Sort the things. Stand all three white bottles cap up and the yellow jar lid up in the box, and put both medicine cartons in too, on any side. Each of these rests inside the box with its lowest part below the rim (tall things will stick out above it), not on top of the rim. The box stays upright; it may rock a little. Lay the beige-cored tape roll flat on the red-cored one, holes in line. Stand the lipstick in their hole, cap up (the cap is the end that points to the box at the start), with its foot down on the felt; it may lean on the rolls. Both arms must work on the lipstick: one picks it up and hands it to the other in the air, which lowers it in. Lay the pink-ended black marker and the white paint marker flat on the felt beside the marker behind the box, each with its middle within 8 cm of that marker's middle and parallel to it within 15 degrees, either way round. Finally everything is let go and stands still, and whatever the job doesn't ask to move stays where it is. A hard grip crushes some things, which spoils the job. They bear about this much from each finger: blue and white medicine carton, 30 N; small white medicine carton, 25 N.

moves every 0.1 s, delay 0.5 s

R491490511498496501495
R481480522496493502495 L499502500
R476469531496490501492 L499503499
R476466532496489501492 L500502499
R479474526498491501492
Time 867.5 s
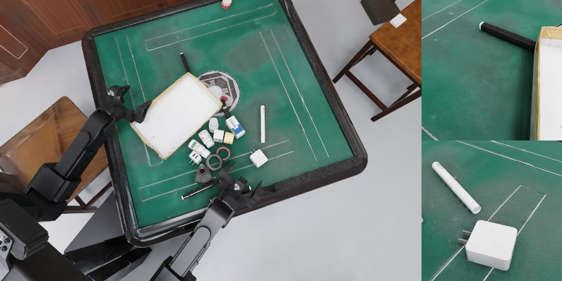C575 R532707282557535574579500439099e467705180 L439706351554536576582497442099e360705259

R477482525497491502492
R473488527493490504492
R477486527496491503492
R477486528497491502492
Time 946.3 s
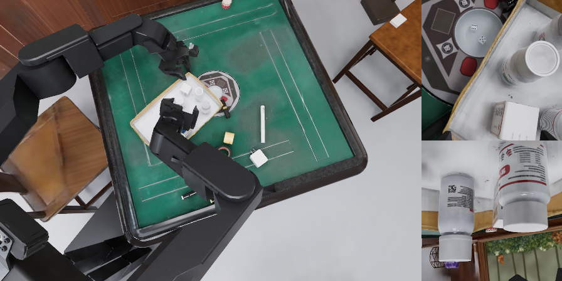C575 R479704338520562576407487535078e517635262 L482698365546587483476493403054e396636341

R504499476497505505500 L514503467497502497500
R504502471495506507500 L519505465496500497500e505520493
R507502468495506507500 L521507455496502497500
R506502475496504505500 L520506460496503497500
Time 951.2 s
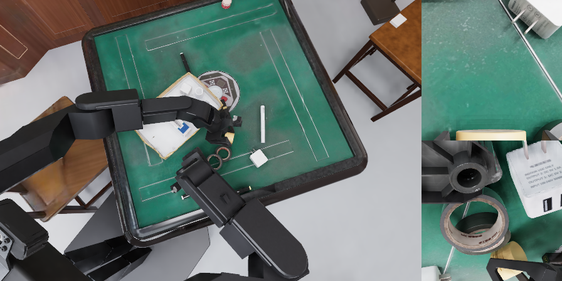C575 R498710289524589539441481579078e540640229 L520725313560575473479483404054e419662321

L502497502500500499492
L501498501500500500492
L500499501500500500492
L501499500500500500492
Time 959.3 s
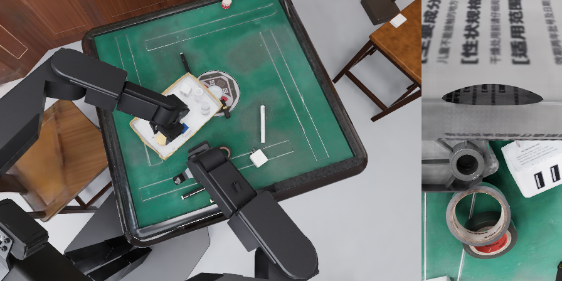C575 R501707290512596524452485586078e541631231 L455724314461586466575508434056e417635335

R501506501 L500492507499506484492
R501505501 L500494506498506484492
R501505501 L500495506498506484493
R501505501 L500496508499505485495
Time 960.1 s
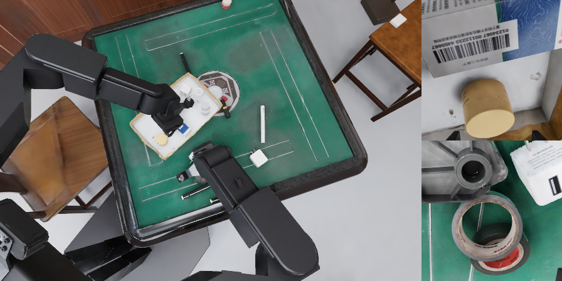C575 R503711290509598519455487588078e541629233 L463713319489595471561484423039e404628341

R500497503 L498499503498501495500
R499498502 L497500504498501496500
R499498502 L497501506499500496500
R499500500 L496503504
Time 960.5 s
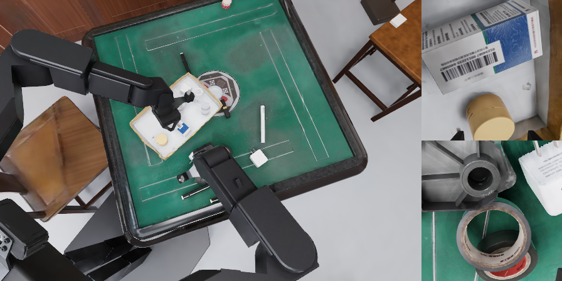C575 R503713290509598519455488588078e540629234 L465711321502596472553476419037e397628343

L493504503
L493505502
L493505502
L493505502
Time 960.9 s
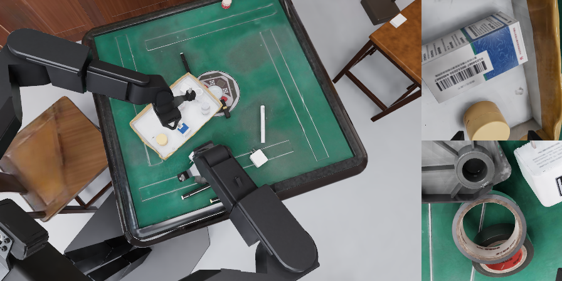C575 R503712291510598519455487588078e540629234 L467709322507596472548472417037e396628343

L493505502
L494504502
L497502501
hold
hold
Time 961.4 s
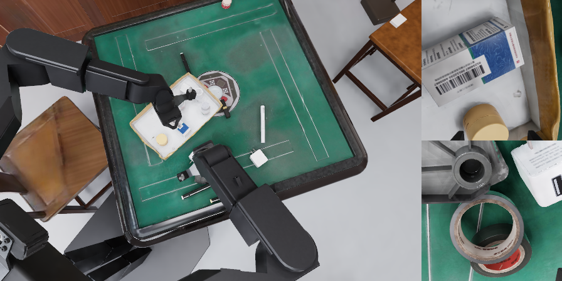C575 R503712291510598519455487588078e540628234 L468708322508596472547471417037e395628343

hold
R500508501500503500500 L503497502501503495500
R500517502500506499500 L508493504501506490500
R500525502499505499500 L507492504501507487500
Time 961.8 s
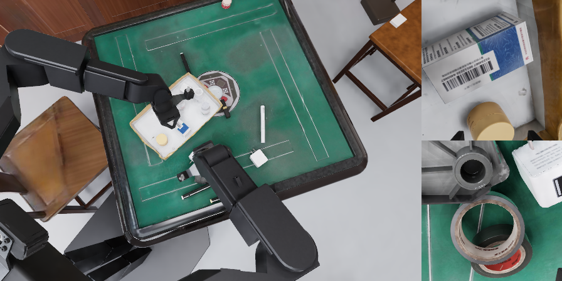C575 R503712291510598519455487588078e540629234 L466709323508595471549471418037e393628343

R497528502 L507493503501508485500
R500524503 L505495500500508485500
R503522503 L505495501500508485500
R502518502 L505494501500508485500
R500513501 L506494504501507485500
R500508501 L506495505501507485500
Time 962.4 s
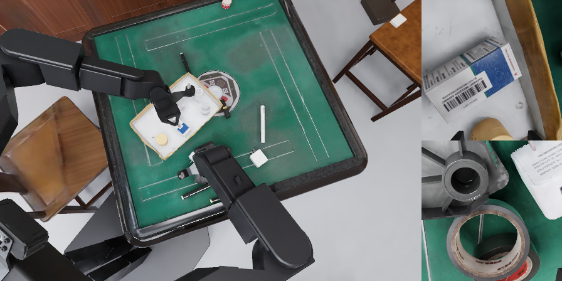C575 R503718292511598519460487591078e539632235 L470707325522593472536466413037e390629344

R500506500 L506496507501507486500e488512498
R499505500 L505496508501507486500e489513498
R498505499 L507496507500506485500
R498504500500500500495 L509495509501505487500
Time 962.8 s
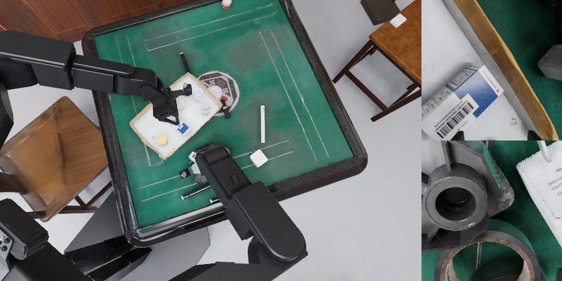C575 R504724293511598518461487591078e537636237 L473704324540586468514460409037e383631344

R499504500500500500495 L512493509501505488500
R499503500500500500492 L508496507501502494500
R499503499500499500492 L505500503
R498502500500499500492 L504500496
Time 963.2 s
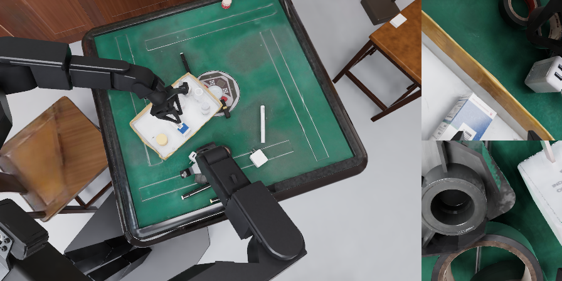C575 R504725293511598518461487591078e537636237 L476701325556574462489461409037e379635344

R499501500500500500492 L504499495
R498501500500500500492 L504499495
R499501500500500500492 L504499495
R503495500500500500492 L504499495
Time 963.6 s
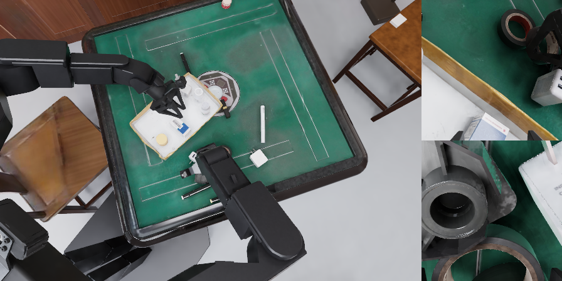C575 R504726293511598518461487591066e537637237 L478699329562568461483464408037e378636343

R507489501501501500495 L504499495
R508489502501501500495 L503500496
R508487503501501500506 L501500498
R510484503
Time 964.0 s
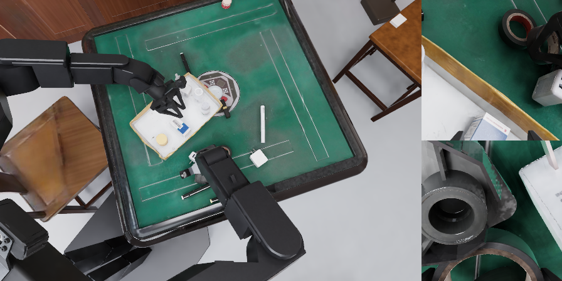C575 R504726293511598519460487591059e537637238 L478699329562568461483464408037e378636343

R510483503
R511484503
R508485502
R506486502
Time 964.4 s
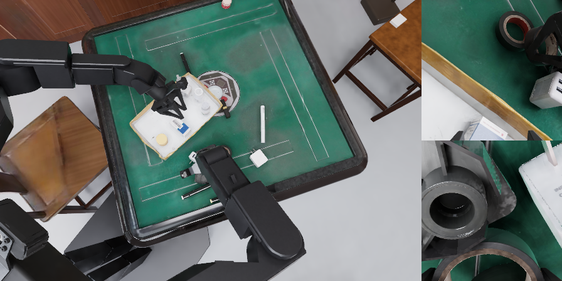C575 R504726293512598518460488591058e537636238 L479699328562568461482463409037e379636343

R506485502
R506485502
R505488501
R504491501
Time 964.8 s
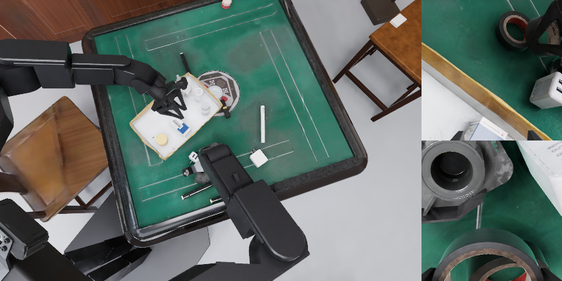C575 R507722294512598518461488591058e538634237 L479699328562568461482463409037e379636343

R503492500
R503492500
R503492500
R503492500
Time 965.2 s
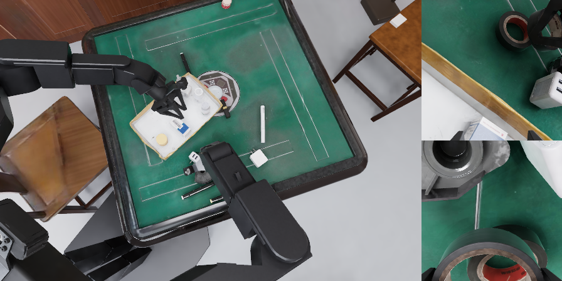C575 R508720294512598518461488591058e538632237 L479699328562568461482463409037e379636343

R503494500
R501497500
hold
hold
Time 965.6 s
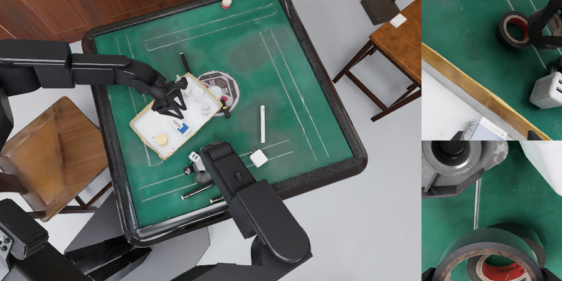C575 R508719294512598518461488591058e538632237 L479699328562568461482463409037e379636343

hold
R500498506498502503500
R500496512496504507500
R505495517495508508500
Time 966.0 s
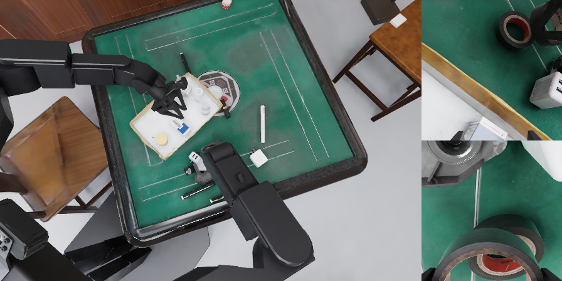C575 R509718294512597519461487591058e539631236 L479699328562568461482463409037e379636343

R507495517494509509500
R506497515493509509500
R508497514492510508500
R508498514493509508500
R508499514494508507500
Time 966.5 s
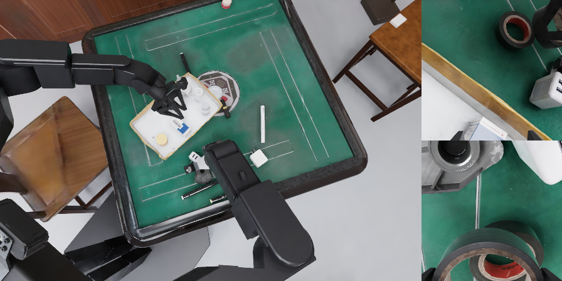C575 R508717294504599513465489593058e539629237 L479699328562568461482463409037e379636343

R508504510496505503500
R505509507498503500500
R503512503497501500500
R501511501e492497512
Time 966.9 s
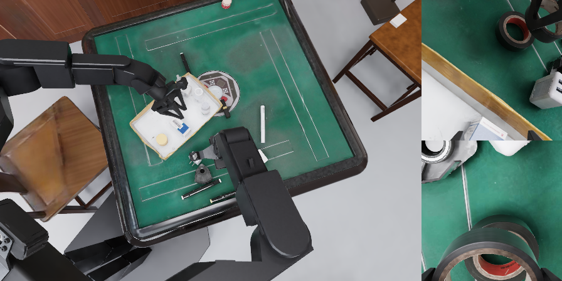C575 R509715297489599502478496597058e537627241 L479699328562568461482463409037e379636343

R503511502499501498500e494497510
R505508501
R504505502
R503504502
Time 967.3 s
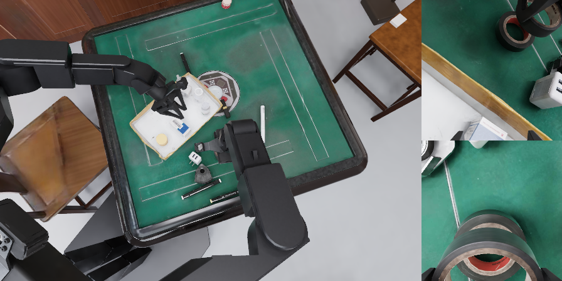C575 R510714300481598499485498599058e535626244 L479699328562568461482463409037e379636343

R502504502
R502504502
R502504502
R501504502
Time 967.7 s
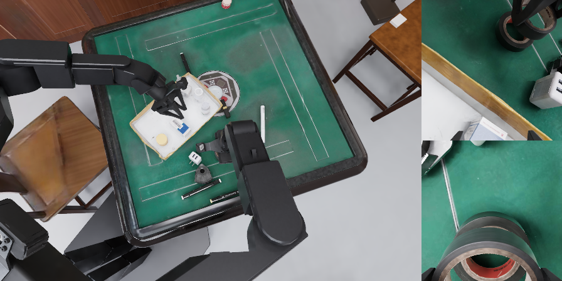C575 R511717300481598498485499599058e534626246 L479699328562568461482463409037e379636343

R500502502
hold
hold
hold
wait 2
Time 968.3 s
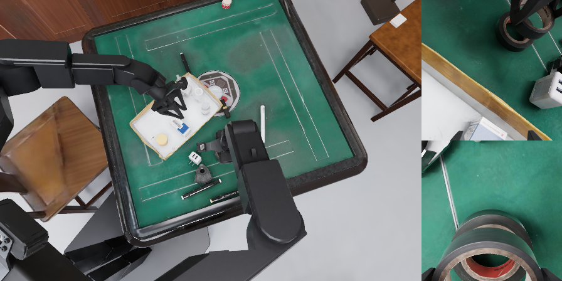C575 R511718301481598497486500599058e534626246 L479699328562568461482463409037e379636343

hold
R501505500
R501510500500500501500
R500512499
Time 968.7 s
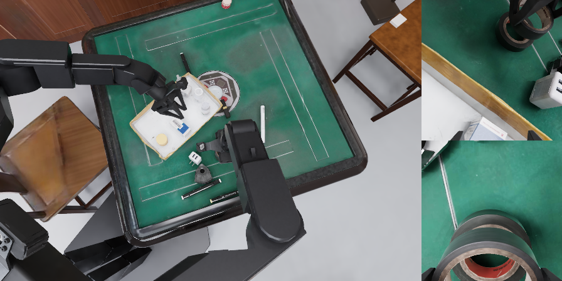C575 R511718301482598497486500599058e533626247 L479699328562568461482463409037e379636343

R499512498
R498510497
R498510497
R498510497
R498509496
R497508496
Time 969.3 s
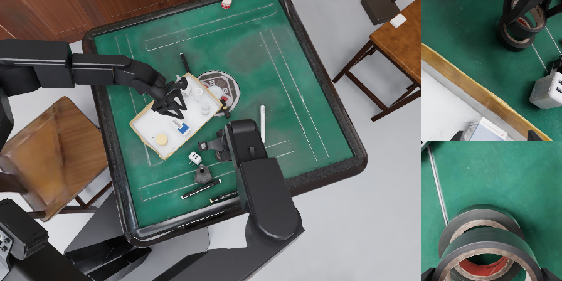C575 R513720302482598499485499599058e533626248 L479699328562568461482463409037e379636343

R498507498
R498506497
R497506496
R498504496499501501514
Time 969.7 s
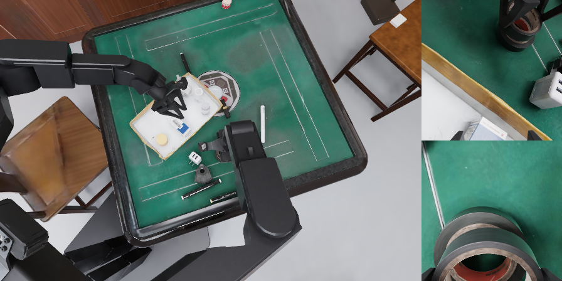C575 R513722302482598498486499599058e532628248 L479699328562568461482463409037e379636343

R497504497499500501511
R497504497499500501506
R497504497
R498503498
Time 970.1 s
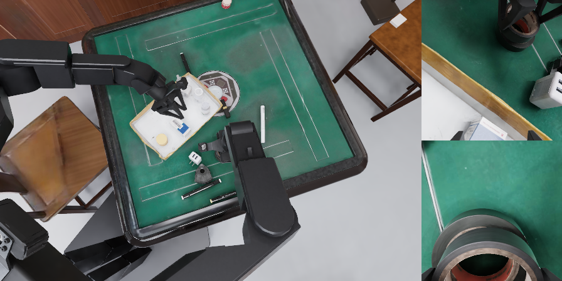C575 R513724302482598498486499599058e532629249 L479699328562568461482463409037e379636343

R499501499
R499500499
R500500499
hold
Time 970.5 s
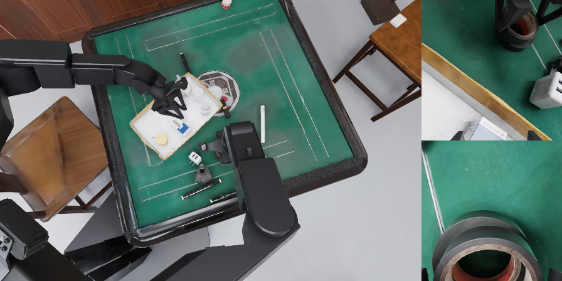C575 R512724302482598498486499599068e532629249 L479699328562568461482463409037e379636343

hold
R503492500501501500500
R506483501
R505478502
R505476503
R504476504503505502500
R503476505503508503500
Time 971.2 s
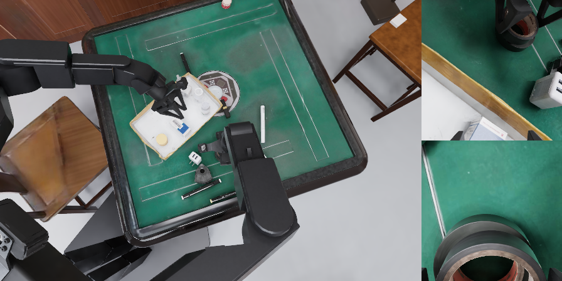C575 R512725301482598498486500599068e532629249 L479699328562568461482463409037e379636343

R506480508504514504495
R506484510504518505495
R509487512504519505492
R512491511503521505492
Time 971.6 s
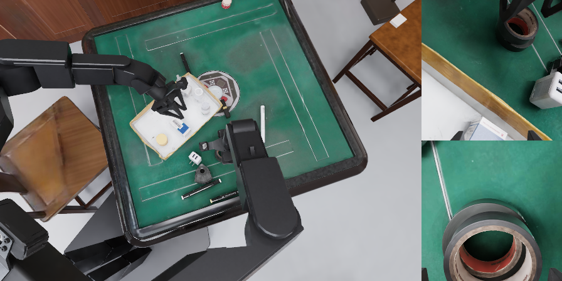C575 R513719301483598497487500599068e533626248 L479699328562568461482463409037e379636343

R514491512503521504492
R515490514503520504492
R514492514503520505492
R514493514504520504492
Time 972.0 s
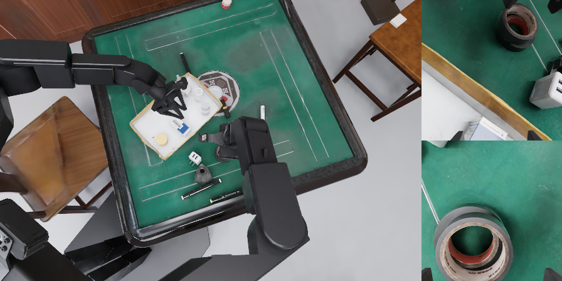C575 R512713305477597504506497600062e535626244 L479699328562568461482463409037e379636343

R514495512503520504492
R513495512503520505492
R513496514503520505494
R512496513503519505500
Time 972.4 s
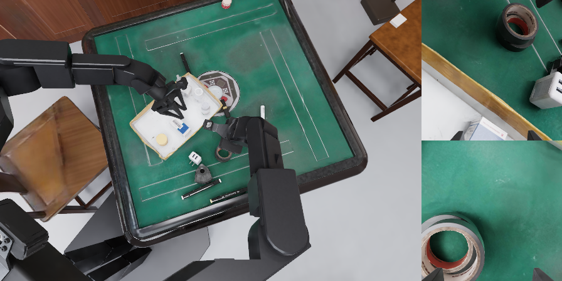C575 R514710311473595514533495594049e537628241 L479699328562568461482463409037e379636343

R510497514503519504500
R506498515503518505500
R502499515504517506500
R500500517504517506500
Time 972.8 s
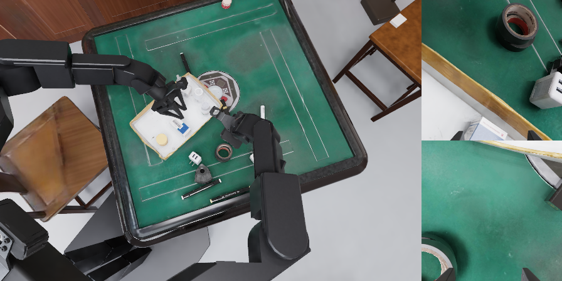C575 R516708318473593526558494581037e537630239 L479699328562568461482463409037e379636343

R500502515503517506500
R499503516503517505500e496520497
R496504514503512504500e494518500
R492504512503506504500
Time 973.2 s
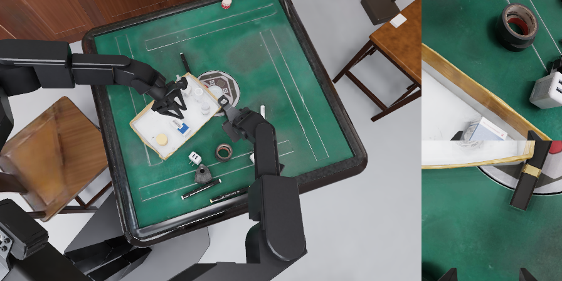C575 R519709325477590537580496560035e537635238 L479699328562568461482463409037e379636343

R497502510502505502500
R501499509502504502500
R502502506
R503504504
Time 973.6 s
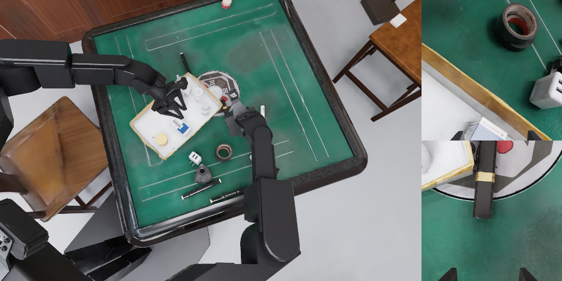C575 R522711329482588544592499540035e536640237 L479699328562568461482463409037e379636343

R500505504500501500500
R499505504
R499503503
R501501502
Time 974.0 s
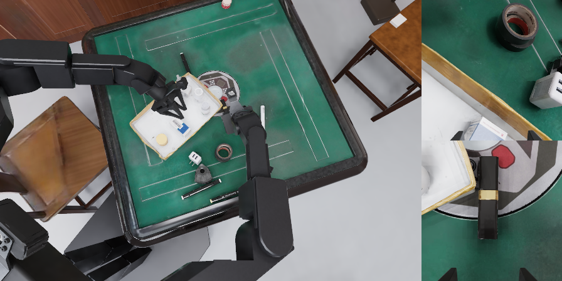C575 R520713332482587547594500535035e534643238 L479699328562568461482463409037e379636343

R502500501
R502500501
hold
hold
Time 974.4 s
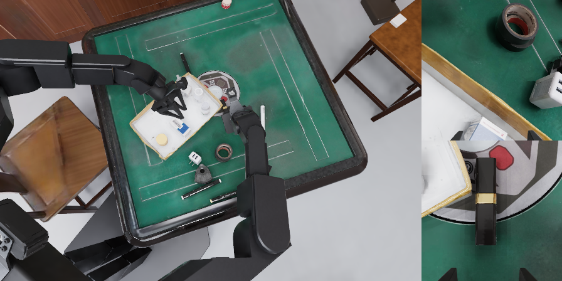C575 R519715334482587547594501534035e533644240 L479699328562568461482463409037e379636343

hold
hold
hold
hold
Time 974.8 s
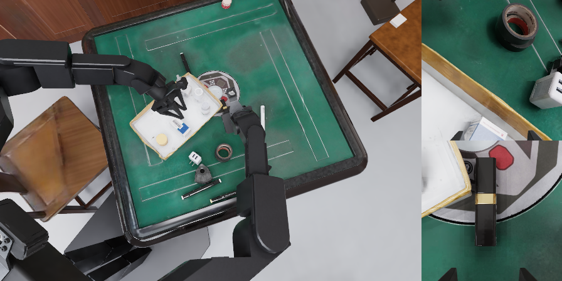C575 R519716334482587547594501534035e533644240 L479699328562568461482463409037e379636343

R497507505
R495516509
R493522510
R495523509
R500521506
R503519505
R503515503
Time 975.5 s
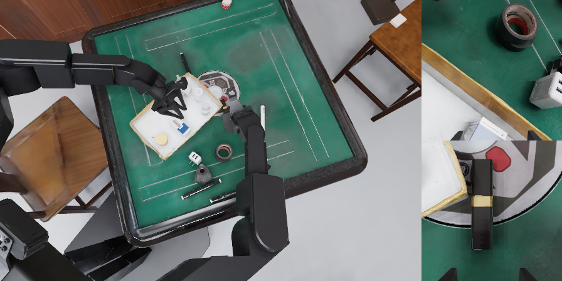C575 R519717335482586548594500534035e532645241 L479699328562568461482463409037e379636343

R503512501
R502508500
R503506499
R501504499
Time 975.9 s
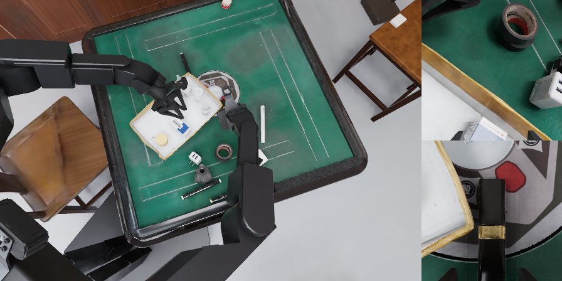C575 R516725340481586548594501534035e526648248 L479699328562568461482463409037e379636343

R501503498
R500502498
R500502498
R500502498499500499495
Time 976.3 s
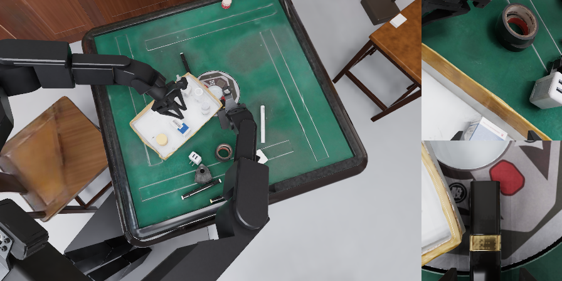C575 R516728341482586548594501533035e523649251 L479699328562568461482463409037e379636343

R500501499500500499495
R499500499500499500492
R500501499500500500492
R501500500500500500492
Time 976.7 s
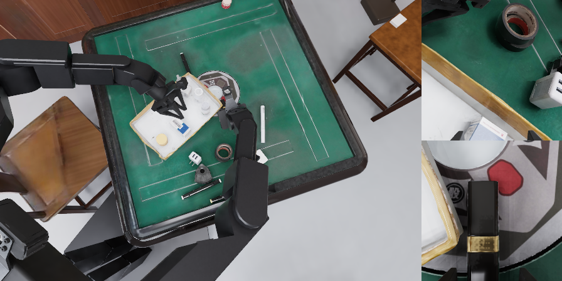C575 R516728341482586548594501533035e523649251 L479699328562568461482463409037e379636343

R500500499500500500492
R501499500500500500492
R501500500500500500493
R501500500500500500495
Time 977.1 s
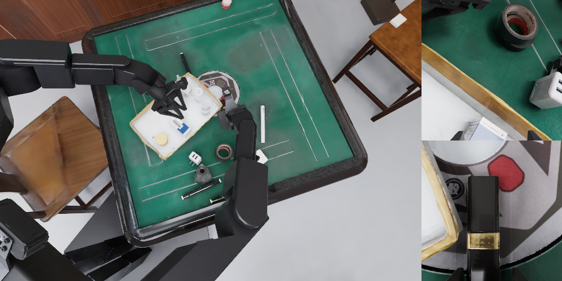C575 R517728341483586547594500534025e523649251 L479699328562568461482463409037e379636343

R500499500500500500495
R506492501500501500506
R512486502501501500500
R512485503
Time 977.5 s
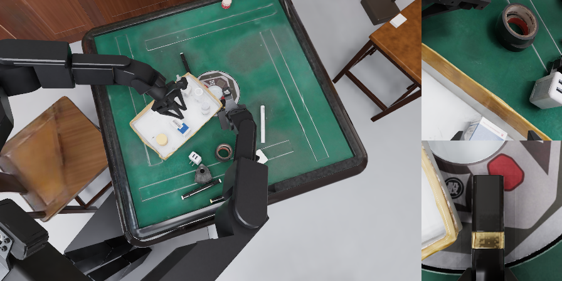C575 R517729341483587547594500534017e523649251 L479699328562568461482463409037e379636343

R512483503
R511484503
R507484504
R506484505
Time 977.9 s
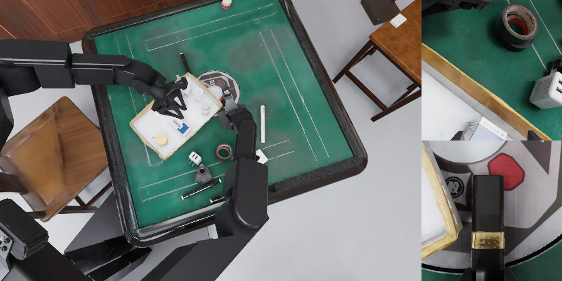C575 R517728341483587547594500534017e523649251 L479699328562568461482463409037e379636343

R507483505
R510478505
R512474505
R509478506503501500500
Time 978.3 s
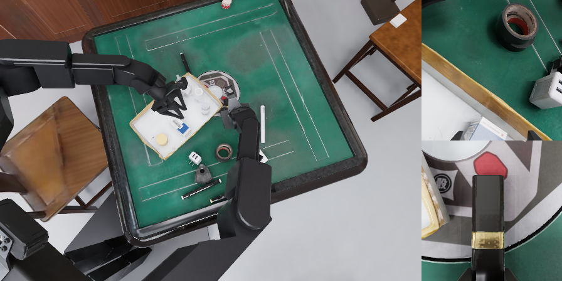C575 R519726340484587546594499534017e524647251 L479699328562568461482463409037e379636343

R506485505
R501492503
R502493502
R502493502
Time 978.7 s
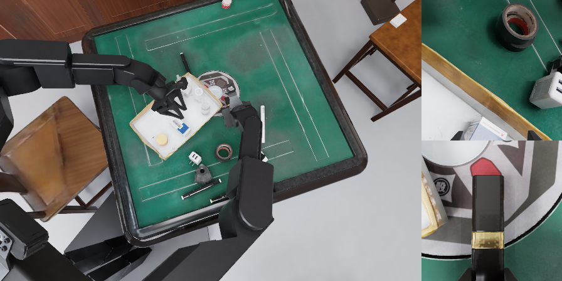C575 R521722341484588546594500534017e525645251 L479699328562568461482463409037e379636343

R502493502
R503494501
R503496501
R502497501
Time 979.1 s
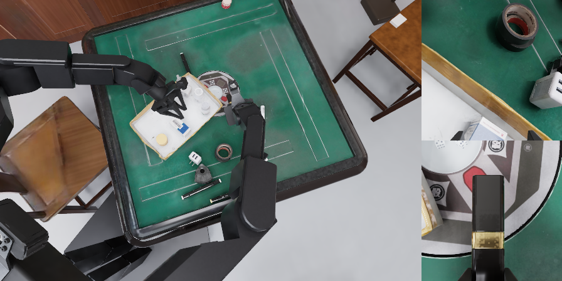C575 R522719342484587547594499534017e526644250 L479699328562568461482463409037e379636343

R500498502
R500498501
hold
hold
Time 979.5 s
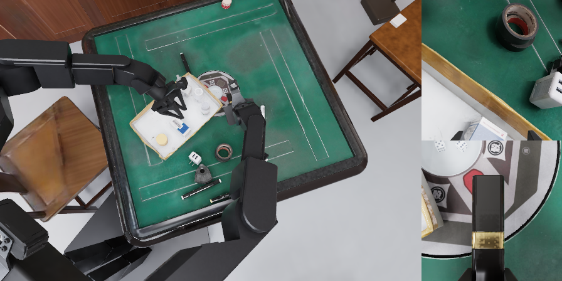C575 R522719342484587547594499533017e527644250 L479699328562568461482463409037e379636343

hold
R497497494503498504500
R494494487505496508500
R497494482507495509500
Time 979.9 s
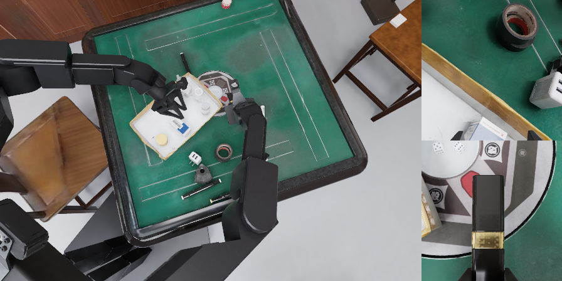C575 R522718342484586548594499533017e527643249 L479699328562568461482463409037e379636343

R497496481508494510500
R495497480508493511500
R495495481509493511500
R497494480509494511500
R499497478509494511500
R497499477509493512500
